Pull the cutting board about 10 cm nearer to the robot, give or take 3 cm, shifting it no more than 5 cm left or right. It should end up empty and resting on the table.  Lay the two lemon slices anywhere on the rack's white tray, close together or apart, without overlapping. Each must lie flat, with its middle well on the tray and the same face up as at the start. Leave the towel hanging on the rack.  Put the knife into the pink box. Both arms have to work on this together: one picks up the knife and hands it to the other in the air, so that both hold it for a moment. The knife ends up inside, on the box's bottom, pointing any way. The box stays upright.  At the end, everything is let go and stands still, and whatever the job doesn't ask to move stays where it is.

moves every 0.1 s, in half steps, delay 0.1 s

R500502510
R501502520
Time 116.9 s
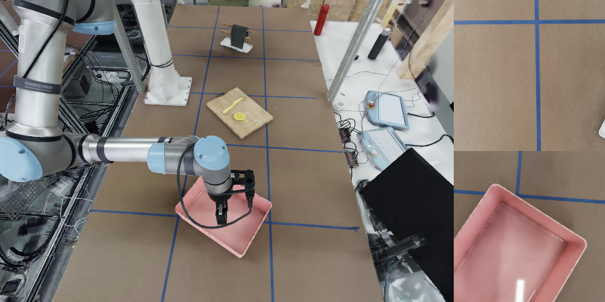C554 R499684326508600496499496400087 L523688742500600497491497400087

R502506552500498500500
R505508580500496502500
R506512622500492502500
R507516654500490502500
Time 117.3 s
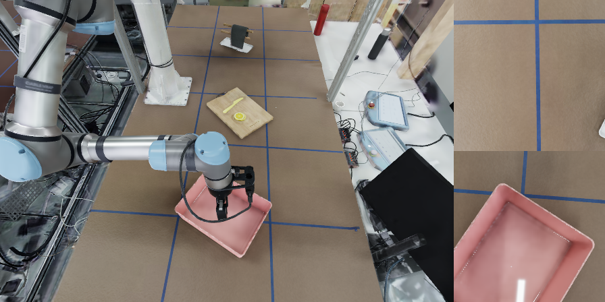C554 R499685333508600496500496400087 L523688742500600497491497400087

R508518684500488502500
R508520704502488502500
R509522716502488502500
R509522722502488504500
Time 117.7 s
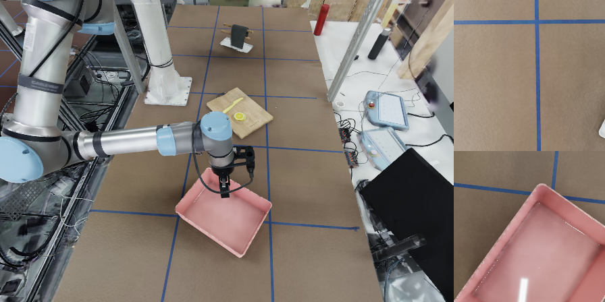C554 R501687355507600496504496400087 L523688742500600497491497400087

R509522724502488504500
R509522726502488504500
R509522728502486504500
R509522728502486502500
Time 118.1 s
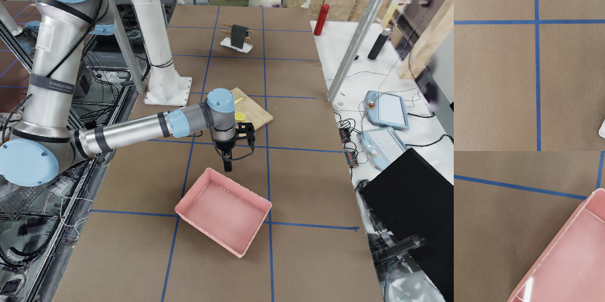C554 R502690381505600497509497400087 L523688742500600497491497400087

R507522728502486502500
R507522728500488502500
R507522728500488504500
R507524728500488504500
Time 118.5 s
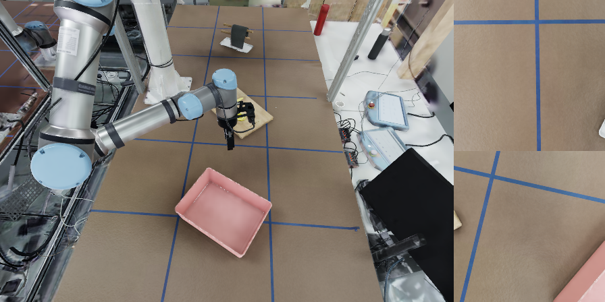C554 R503693408504600498515497401087 L523688742500600497491497400087

R507524728502488504500
R507524728502488504500
R507522728502488502500
R507522728502488502500
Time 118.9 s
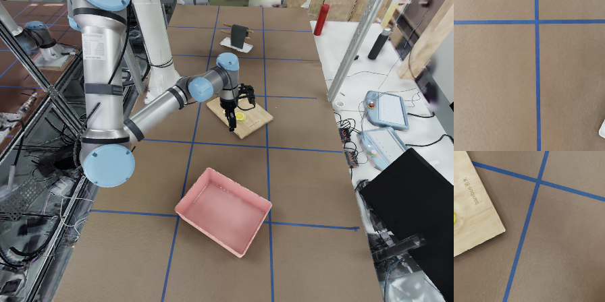C554 R504695436503600499520498402087 L523688742500600497491497400087

R507524726502488504500
R507524726500486504500
R507522724500488504500
R507522720500488504500
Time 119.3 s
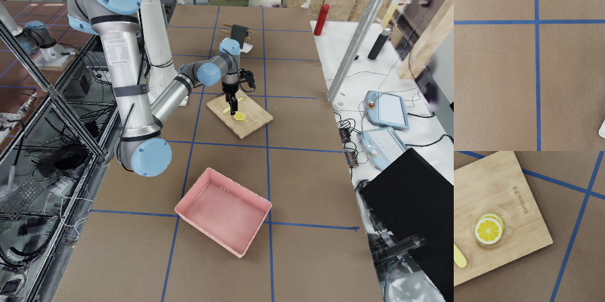C554 R506698463501600500525499403087 L523688742500600497491497400087

R506520696500490502500
R505518674500490502500
R504514634500492502500
R503510602500494502500
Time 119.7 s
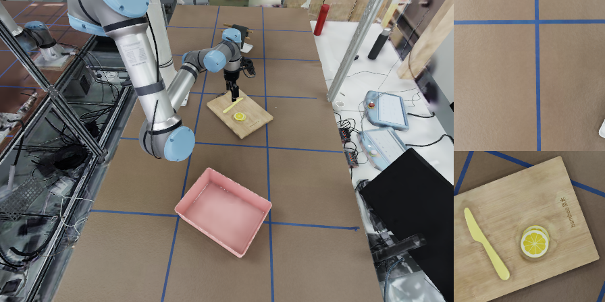C554 R506701486500600500530500404087 L523688742500600497491497400087

R502506566
R501504540
R501502522
R500500510
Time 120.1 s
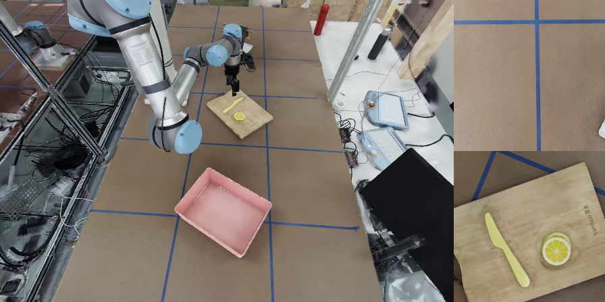C554 R507702493500600500531500405087 L523688742500600497491497400087

R500500504
hold
hold
hold
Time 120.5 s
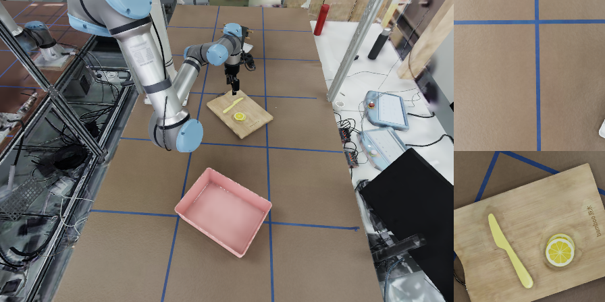C554 R507702494500600500531500405087 L523688742500600497491497400087

hold
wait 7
R510504502
R520510501
R548526498
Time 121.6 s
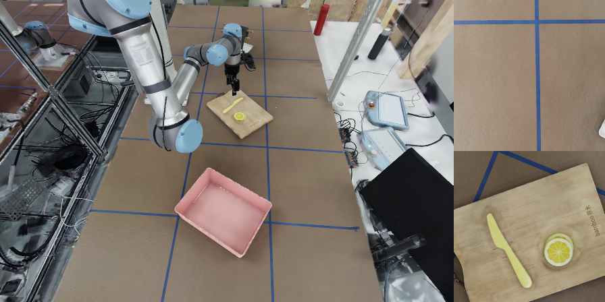C554 R507702494500600500531500405087 L523688742500600497491497400087

R574540498
R612560496
R642576496
R668590495
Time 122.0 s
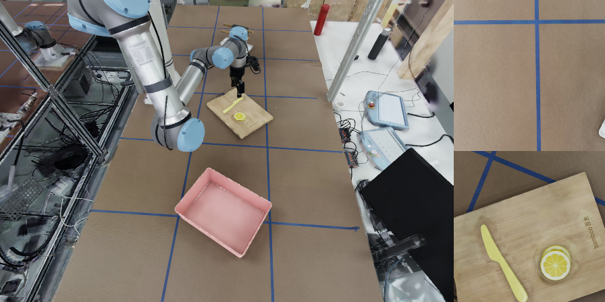C554 R517707493500600500531500405087 L523688742500600497491497400087

R686600492
R694604492
R698604492
R678602492
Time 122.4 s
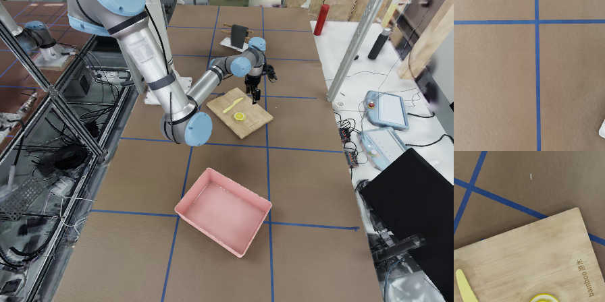C554 R539719493500600500531500405087 L523688742500600497491497400087

R656598493
R624598492
R600600493
R572586496
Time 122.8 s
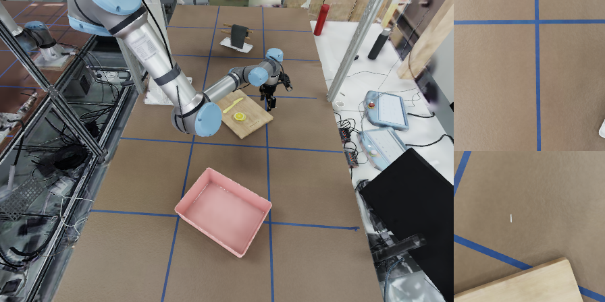C554 R557731492500600500531500405087 L523688742500600497491497400087

R550574496
R530550499
R516530499
R508516502
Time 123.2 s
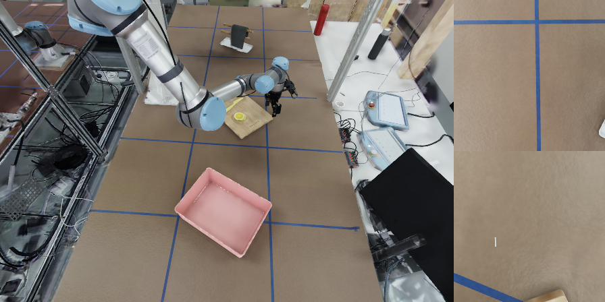C554 R563739491500600500531500405087 L523688742500600497491497400087

R502508502
R500504502
R500504502
hold
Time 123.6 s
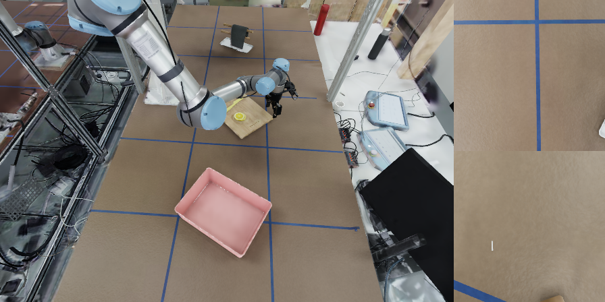C554 R564740491500600500531500405087 L523688742500600497491497400087

hold
hold
hold
hold
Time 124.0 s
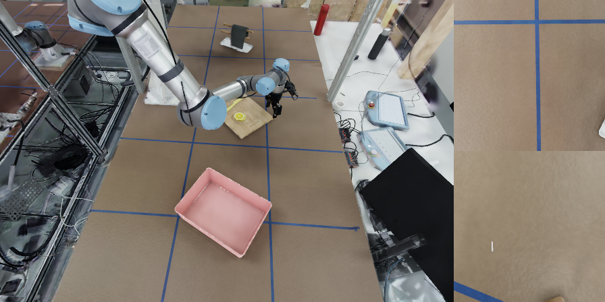C554 R563741491500600500531500405087 L523688742500600497491497400087

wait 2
R500504500 L498500490
R500508500 L495500480500498500500
R500520500 L490500448500494500500
R500532500 L486500422500492500500
R498538500 L478500381500486500500
R498540500 L471500347500484500500
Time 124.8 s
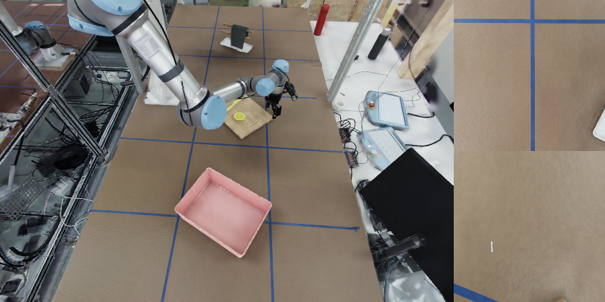C554 R563743491500600500531500405087 L521688736500600497493497400087

R492532500 L466500317500480500500
R486524500 L462498299500478500500
R480514503 L459498287500476500500
R474510501 L457498281500476500500
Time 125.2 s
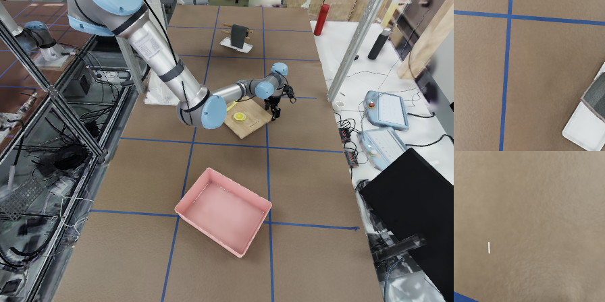C554 R562747492500600500531500405087 L518688714500600498502498400087

R466506499 L457498277500476500500
R458502501 L457498277500476500500
R446502500 L457498275500476500500
R432502504 L457498275500476500500
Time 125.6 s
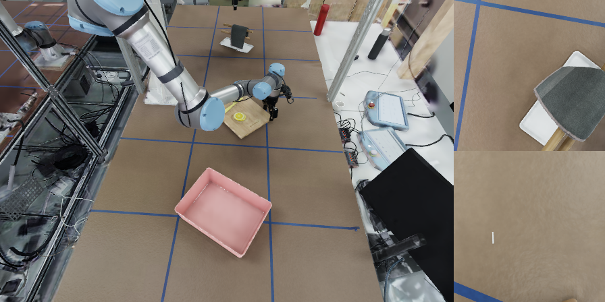C554 R559747492500600500531500405087 L513688688500600498512498401087

R422502502 L457500275500476500500
R416500503 L457502275500476500500
R412500505 L455504275500476500500
R410500505 L455508275500476500500
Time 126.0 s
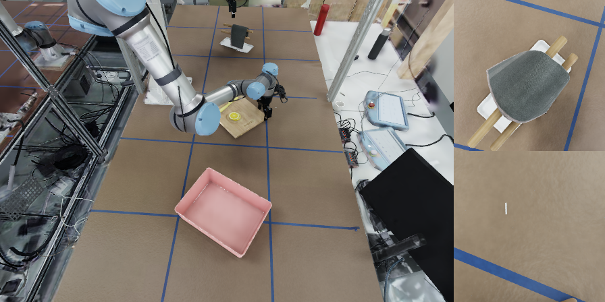C554 R550747493500600500531500405087 L508689661500600499522498402087

R416500505 L455512275500476500460
R500500500 L500500500500500500460
R500500500 L500500500500500500460
R512502498 L507496540
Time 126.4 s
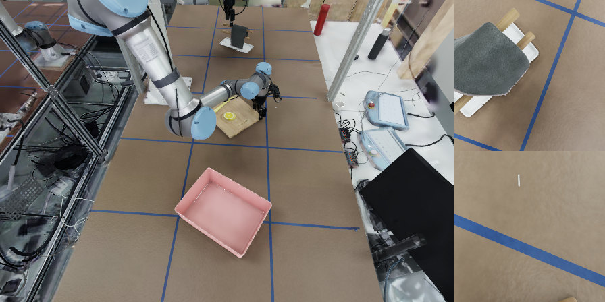C554 R545747493500600500531500405087 L505689644500600499527499404072

R512500498 L505498526500502500464
R510498498 L500500510500500500479
R506498498 L500500504500500500488
R504498498 L500500502500500500488
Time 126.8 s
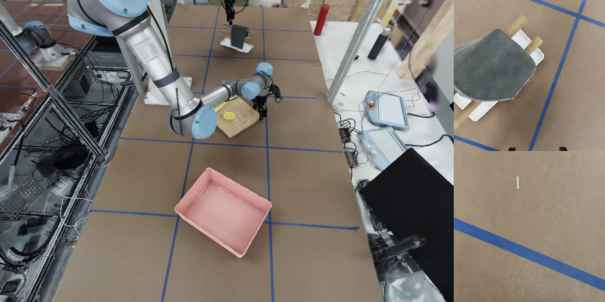C554 R546747493500600500531500405087 L506689647500600499527499404036

R504498498
R504498498
hold
hold
hold
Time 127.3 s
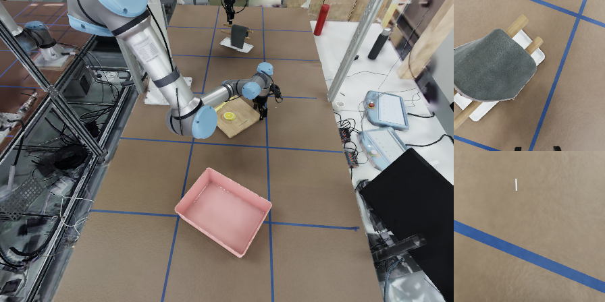C554 R546747493500600500531500405087 L506689647500600499527499404035

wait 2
R496500500
R492500502
R490498502
R486498502
R484500501
R482502501
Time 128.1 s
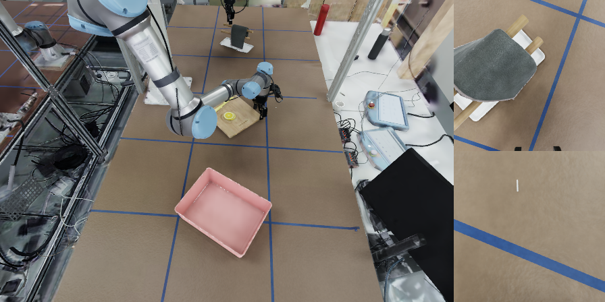C554 R546746493500600500531500405087 L506689647500600499527499404035

R482502501
R482502499
R486502498
R488502500
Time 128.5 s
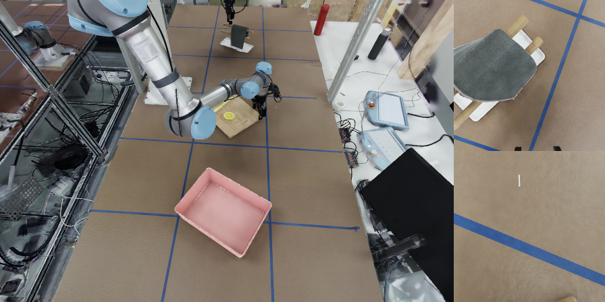C554 R544746493500600500531500405087 L506689647500600499527499404035

R490502500
R492504500
R492504500
R494504500
R494504500
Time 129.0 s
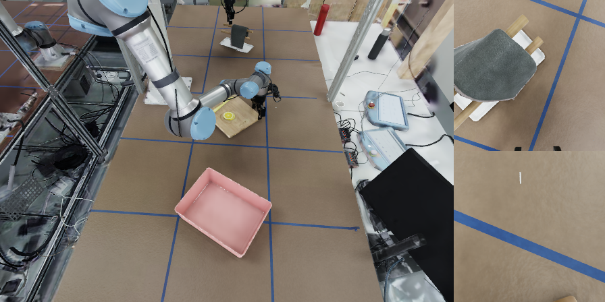C554 R544746493500600500531500405087 L506689647500600499527499404035

R496502500
R496502500
hold
hold
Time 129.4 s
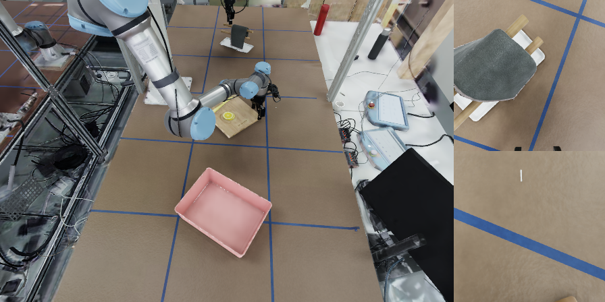C554 R543746493500600500531500405087 L506689647500600499527499404035

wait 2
R498500500 L500502490
R494500500 L497502480500498500500
R486500500 L494506450500494500500
R480498501 L492508424500492500500
R476498503 L486512382500486500500
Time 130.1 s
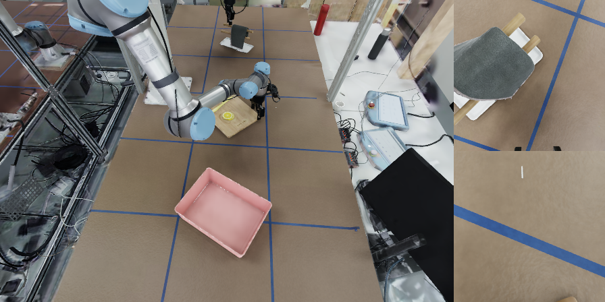C554 R542747494500600500531500405087 L505690644500600499528499404035

R472498503 L483516348500484500500
R476498503 L478520319500480500500
R480498503 L474522301500478500500
R494496500 L471526289500476500500
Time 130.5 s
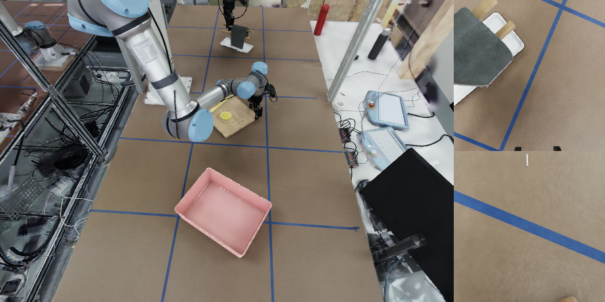C554 R539746494500600500531500405087 L503692625500600499534499406035

R506494500 L469526283500476500500
R516482499 L465530281500476500500
R522470499 L465530279502476500500
R522440497 L461532279502476500500
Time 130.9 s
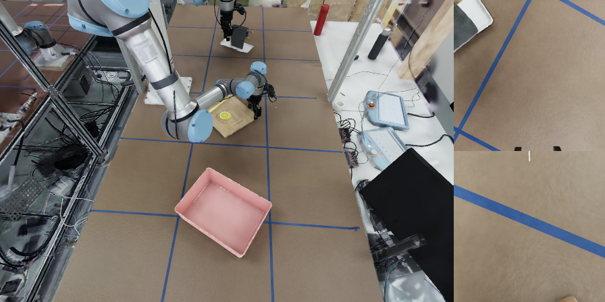C554 R538746494499600499531500405087 L500695599500600499544499410035

R522414497 L461534279502476500500
R511392484506500500460 L459536281500476500500
R505378472512502502460 L457538281500476500500
R490370442524504505460 L455540281500476500500
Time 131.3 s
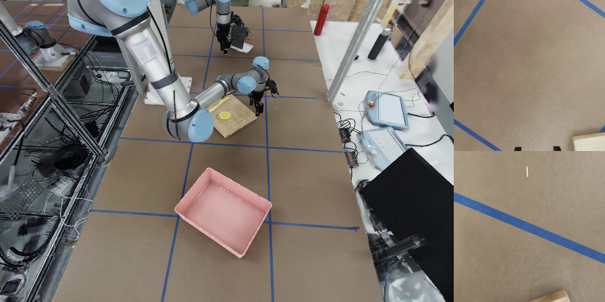C554 R540736493499600501531501405087 L495700573501600500552499415035

R479364419534506507490 L453542283500476502500
R469356397544508511461 L453544283500476502500
R462350381550508512475 L451546283500476502500
R458344373554508512488 L449546283500476500500
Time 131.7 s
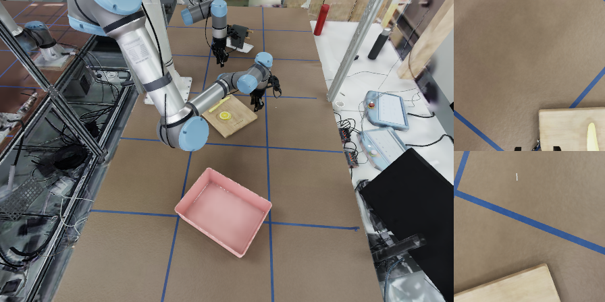C554 R537720483495599515528516405047 L490705547500600500561500420035

R456342367556508512489 L449548283500474500500
R456344369554508512500 L447550290500476500500
R456346371554508512500 L447550294500476500500
R460364385548506512500 L452546317500478500500
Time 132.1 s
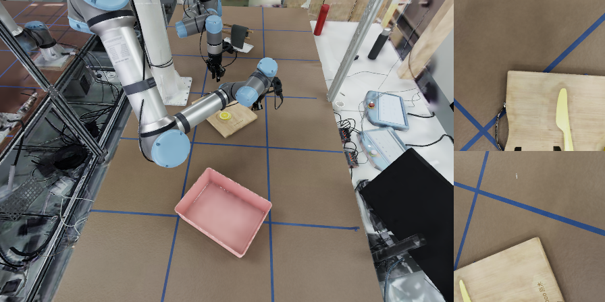C554 R531702468490592538523539411036 L484712522500600500568500427035

R465378397542506511500 L457540337500482500500
R471406421532504507500 L466530375500486500500
R480430439524504505500 L475522405500490500500
R489456458514502504500 L484514438500494500500
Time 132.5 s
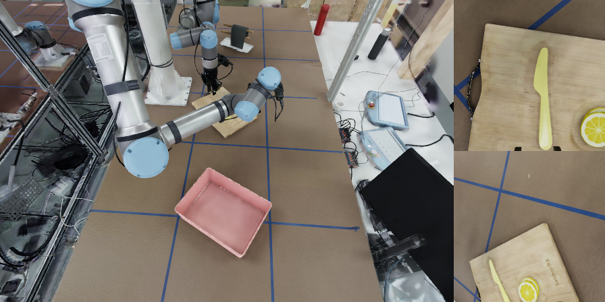C554 R527689457488584553519554418036 L479716504500600500574500432035

R495474474508502502500 L491508464
R499484484 L495504480
R502492492 L498500490
R504494494 L498498494
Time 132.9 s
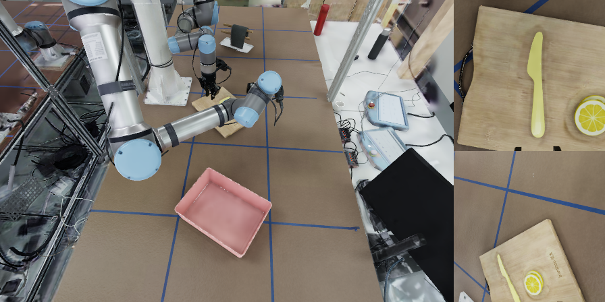C554 R526686454487582556518557420036 L478717500500600500574500433035

R504496496 L500498496
R504496496
R504498498
hold
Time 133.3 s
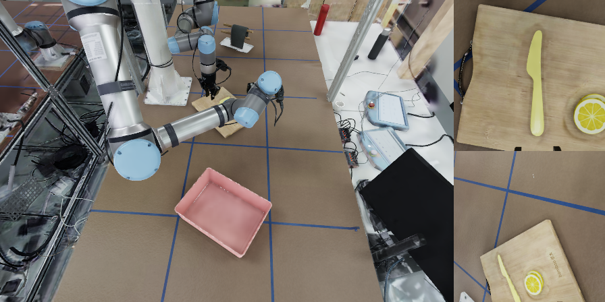C554 R526685453487582556518557420036 L478717499500600500575500433035

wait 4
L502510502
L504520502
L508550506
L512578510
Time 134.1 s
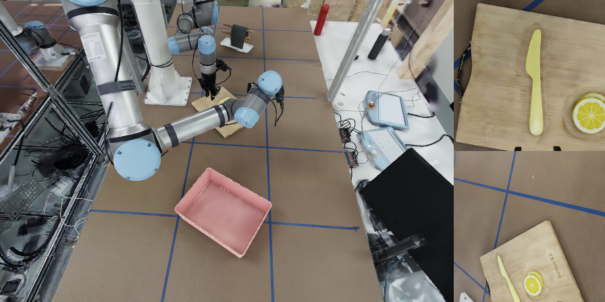C554 R527685453487582556518557420036 L478718499500600500575500433035

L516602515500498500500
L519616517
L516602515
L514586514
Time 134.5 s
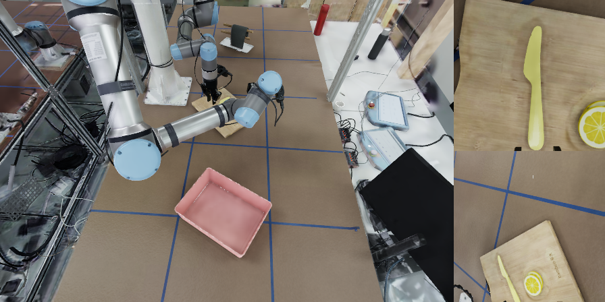C554 R526685453487582556518557420036 L480730500500600500575500434035

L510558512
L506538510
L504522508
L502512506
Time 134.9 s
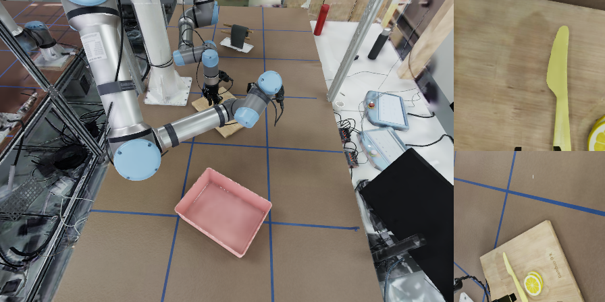C554 R526685453487582556518557420036 L481736500500600499575500434035

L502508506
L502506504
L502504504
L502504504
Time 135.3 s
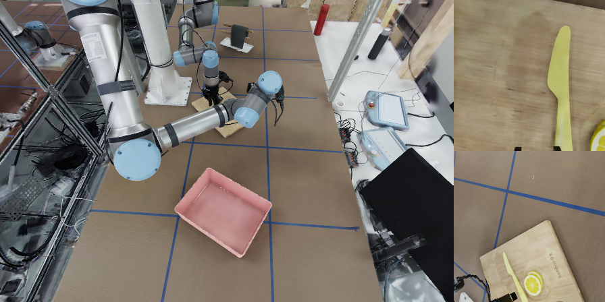C554 R526685453487582556518557420036 L481737501500600500575500434035

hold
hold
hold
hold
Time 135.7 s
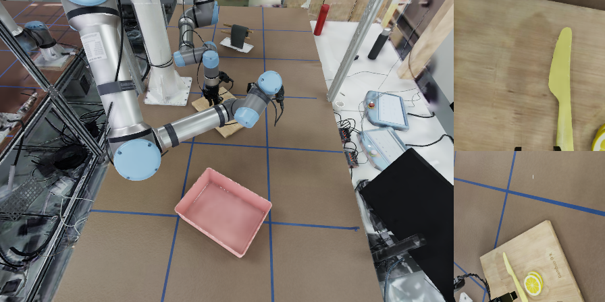C554 R526685453487582556518557420036 L481737501500600500575500434035

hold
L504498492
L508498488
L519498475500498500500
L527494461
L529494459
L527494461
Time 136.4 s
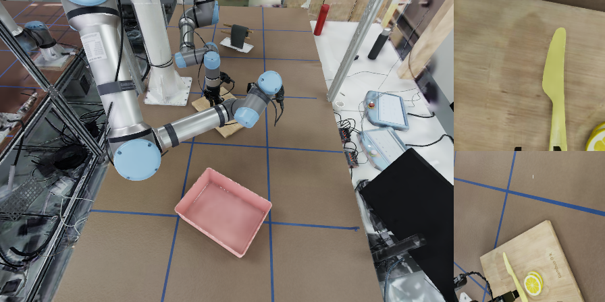C554 R526685453487582556518557420036 L484738499500600500576500435035

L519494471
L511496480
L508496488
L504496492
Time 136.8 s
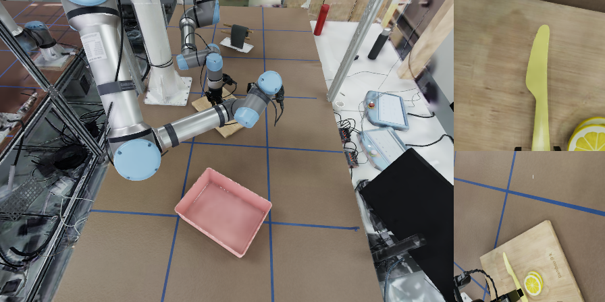C554 R526685453487582556518557420036 L486737496500600500576500435035

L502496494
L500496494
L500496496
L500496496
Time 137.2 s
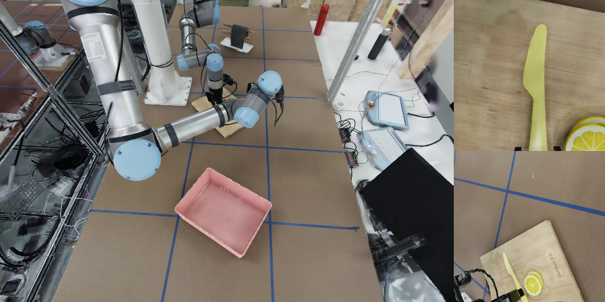C554 R526685453487582556518557420036 L486737496500600500576500435035

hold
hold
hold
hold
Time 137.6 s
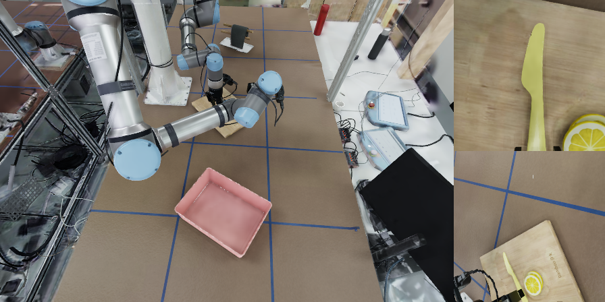C554 R526685453487582556518557420036 L486737495500600500576500435035

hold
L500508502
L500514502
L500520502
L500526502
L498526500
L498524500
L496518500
